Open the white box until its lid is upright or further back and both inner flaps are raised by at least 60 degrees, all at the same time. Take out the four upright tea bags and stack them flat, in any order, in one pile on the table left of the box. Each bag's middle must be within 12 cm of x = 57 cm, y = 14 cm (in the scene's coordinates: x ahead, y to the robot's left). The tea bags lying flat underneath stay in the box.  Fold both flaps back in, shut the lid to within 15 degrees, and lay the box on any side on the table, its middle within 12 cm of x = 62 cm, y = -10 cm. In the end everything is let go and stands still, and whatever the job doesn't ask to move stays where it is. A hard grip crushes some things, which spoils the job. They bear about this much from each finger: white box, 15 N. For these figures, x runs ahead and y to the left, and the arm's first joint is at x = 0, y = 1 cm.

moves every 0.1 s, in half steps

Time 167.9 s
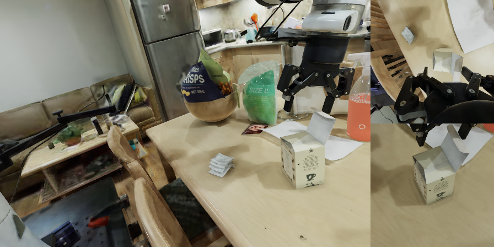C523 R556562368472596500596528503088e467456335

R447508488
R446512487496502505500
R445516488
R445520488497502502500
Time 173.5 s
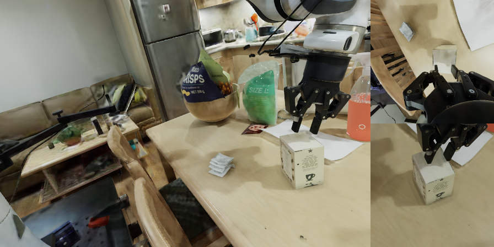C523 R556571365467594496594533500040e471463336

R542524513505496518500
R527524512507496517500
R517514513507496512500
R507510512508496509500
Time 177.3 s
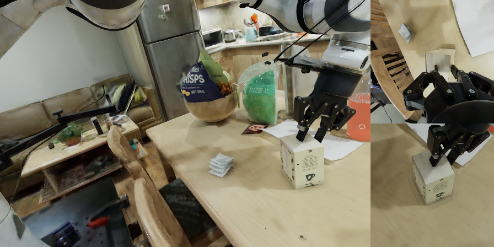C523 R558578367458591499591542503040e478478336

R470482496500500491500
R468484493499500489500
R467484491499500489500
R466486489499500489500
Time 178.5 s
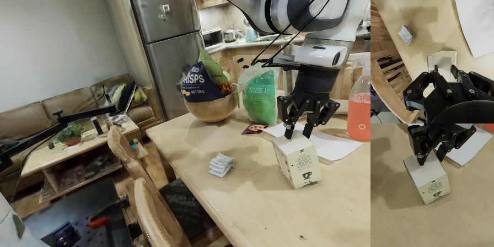C523 R552576369470595501595530503040e469459336

R463488479496498481500
R460488479496498481500
R460490479495498480500
R462490478494498481500
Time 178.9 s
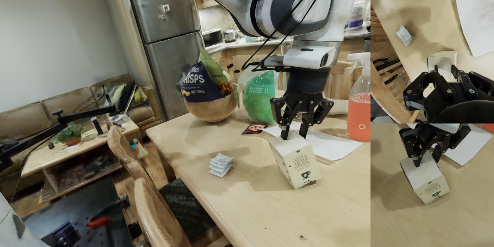C523 R549576369477597502597523503040e465453336

R459490477495498480500
R459490477494498478500
R461490476495498480500
R459490477494498478500
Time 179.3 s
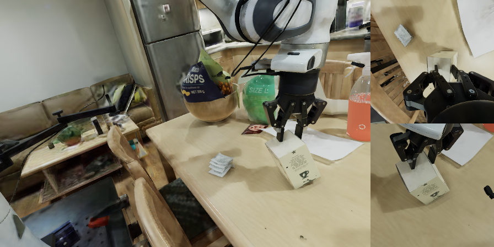C523 R547576369484599502599516504040e461448336

R459488477494500478500
R461488476493500479500
R459488477494500478500
R460490479494500478500
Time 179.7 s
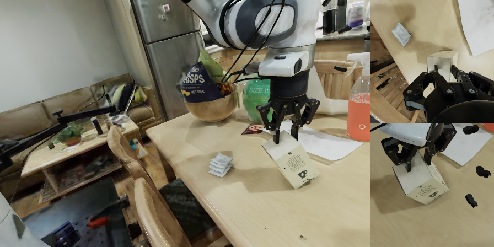C523 R545576368491600502600509504040e457445336

R462490478494500478500
R460490479494500478500
R460490481496500477500
R461490480496500477500
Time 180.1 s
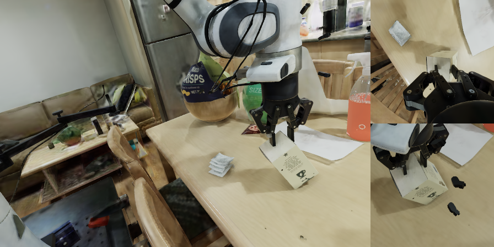C523 R543577368499600502600501504040e453441336

R460490481496500477500
R460492481496500477500
R460492481497500479500
R460494481497500479500
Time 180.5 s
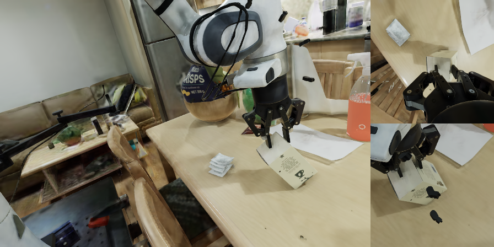C523 R540577368509600501600491504040e450439336

R461496483498500476500
R462498482497500479500
R461500483499500478500
R461502483499500478500
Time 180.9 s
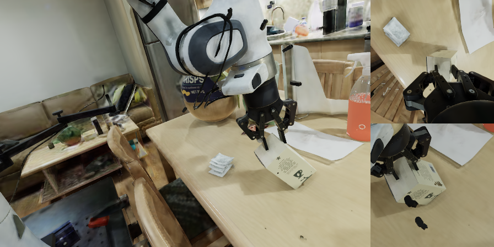C523 R538577367518598501598482503040e447437337

R463502484500500479500
R462504485500500479500
R463502487500500479500
R465500490500500479500
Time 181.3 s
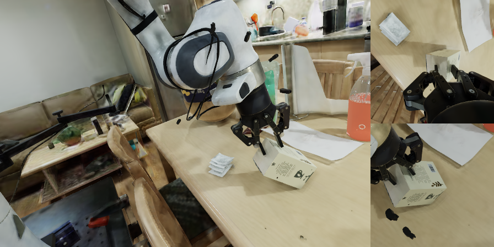C523 R536579366526597500597474503040e445436339

R464500493501498481500
R465502495502498483500
R468502495501498486500
R469506494502498487500
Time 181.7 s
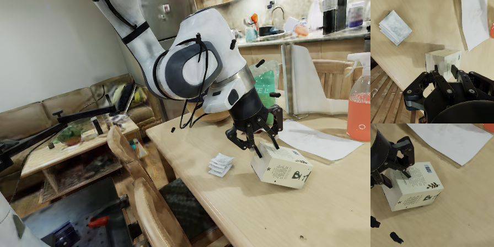C523 R534580366532595500595468503040e443436342

R470506496500498488500
R472506495501498490500
R470508496501498490500
R470508496502498492500
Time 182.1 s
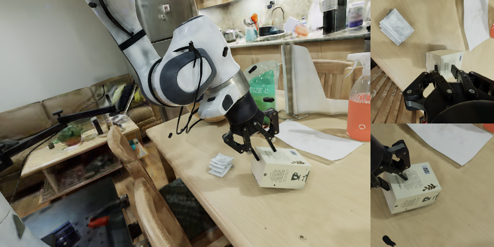C523 R532581366534594500594466503040e442437344

R472508495502498492500
R470508496503498494500
R470508496502498495500
R470506496502498495500
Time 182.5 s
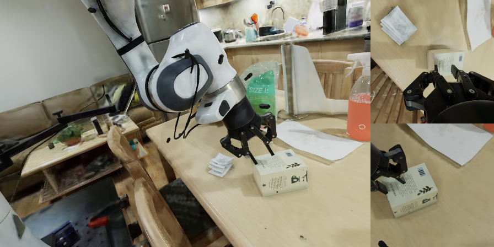C523 R530583365535594500594465503040e442438345

R474502499502498495500
R477498499503498494500
R480496497503500494500
R480494497503500494500
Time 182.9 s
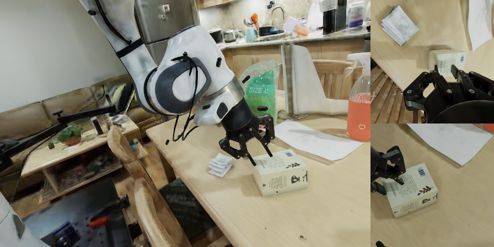C523 R530584366536593500593465503040e442439346

R480494497
R480494497
R480496497
R480496497
R482496496
R480494497
R480494497
R480494497
R480494497
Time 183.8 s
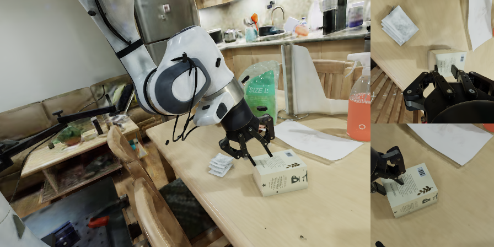C523 R529584365536593500593464503040e442439346

R480494497
R483494498
R486494499
R493494499
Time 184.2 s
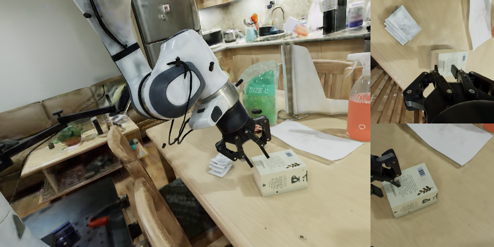C523 R527585365538593500593462503040e441439347

R498492501
R498492501
R498492501
R498492501
R498492501
R498492501
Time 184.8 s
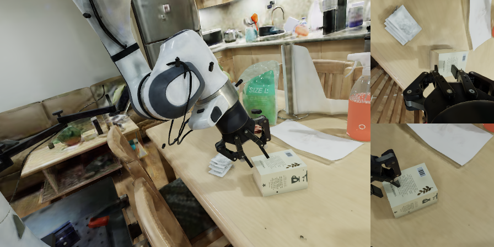C523 R527585365538593501592462503040e441438347

R498492501
R498492501
R498494501
R497496499
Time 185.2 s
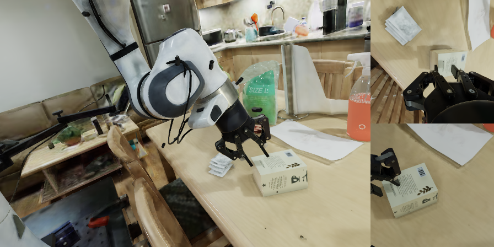C523 R527584365538592501592462503040e441438347

hold
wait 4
R493500499
R484502500
R477492499
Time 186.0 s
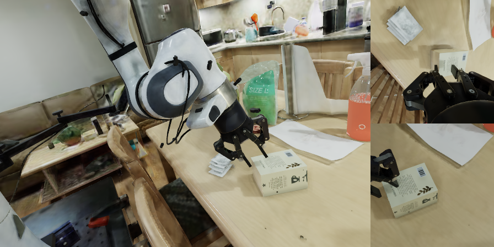C523 R526584365538593501593462503040e440437346

R473482501
R474442503499500503540
R473406506501500506540
R480378514499500523540
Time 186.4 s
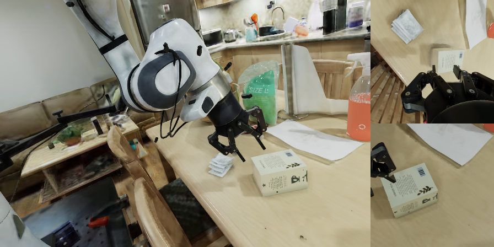C523 R524577365538593500593462503055e434433343

R485364522501500538537
R497356527501498550528
R512350530503496554520
R515390523501496538512
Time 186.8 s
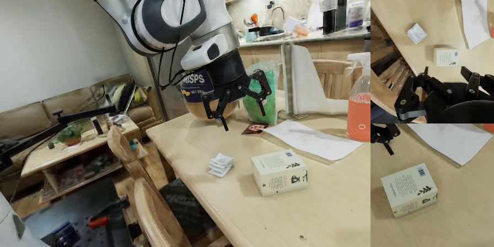C523 R523557367517599499599483502086e427425330

R512438521502496524500
R500484521501496513500
R495508519500496509500
R496510518499496507500
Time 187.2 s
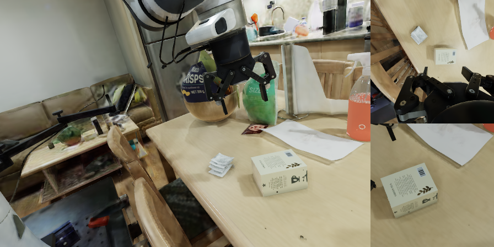C523 R524551368511599500599489503088e426424326

R500508516501498506500
R500508516501498506500
R502508515501498506500
R502508515501498506500
R502508515501498506500
R502508515501498506500
R502508515501498506500
R505506513
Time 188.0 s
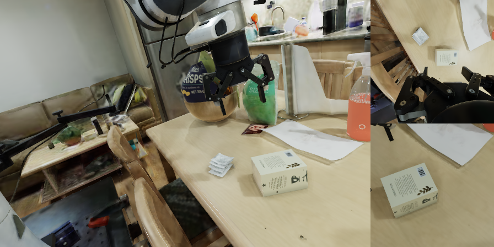C523 R523552369510600501600490503088e426424327

R508504509
R507502505
R505500502
hold
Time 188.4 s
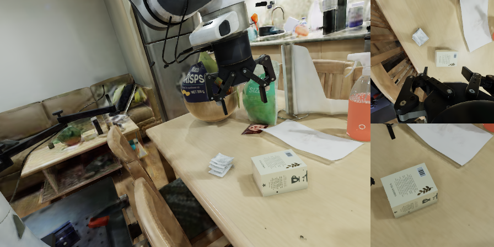C523 R524552370509600500600491503088e427425329

hold
R497498499
R496498500
R496498500
R496498500
R496498500
R496498500
R496498500
R496498500
R496498500
R496498500
R496498500
R496498500
R496498500
R496498500
R496498497
R496500497
R496500497
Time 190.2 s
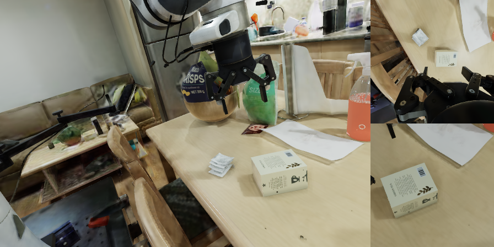C523 R524552370509600501600491503088e427425329

done
